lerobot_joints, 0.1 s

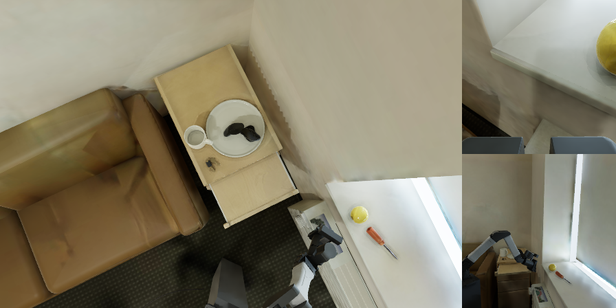R joints -27 138 73 30 -18 -9, 506 -213 36, 84 -10 -54, -14 -99 -4, 0. Camera 465 198 1503, 11 5 -99, 42 -91 0
{"j1.pos": -27.5, "j2.pos": 138.0, "j3.pos": 73.5, "j4.pos": 29.9, "j5.pos": -17.6, "j6.pos": -9.1, "grip.pos": 0}

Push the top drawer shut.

{"j1.pos": -26.4, "j2.pos": 136.8, "j3.pos": 67.6, "j4.pos": 38.3, "j5.pos": -25.8, "j6.pos": -14.1, "grip.pos": 0}
